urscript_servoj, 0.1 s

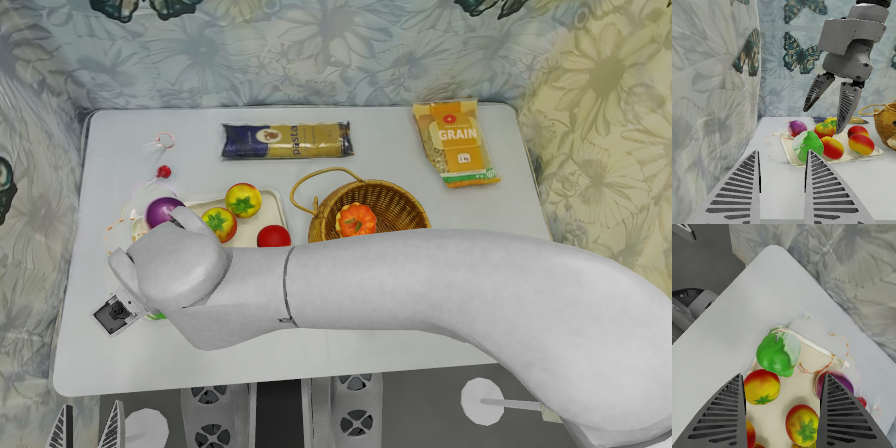R joints 24 -8 -113 -100 42 -38 39, 470 162 132, 18 25 -95, 74 60 30, 101. L joints 168 23 -2 -135 -9 -29 17, 280 263 134, 98 0 -17, 0 -100 0, 61. Camera 297 -37 829, 35 -11 -93, -8 -99 9
servoj([0.4234, -0.1432, -1.9753, -1.7419, 0.7361, -0.6643, 0.6802]) # right
rq_move(40) # right
servoj([2.9334, 0.3958, -0.0357, -2.3604, -0.1612, -0.5125, 0.2907]) # left
rq_move(126) # left

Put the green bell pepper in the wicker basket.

servoj([0.4092, -0.0801, -1.9781, -1.6749, 0.6751, -0.5847, 0.7400]) # right
rq_move(36) # right
rq_move(127) # left
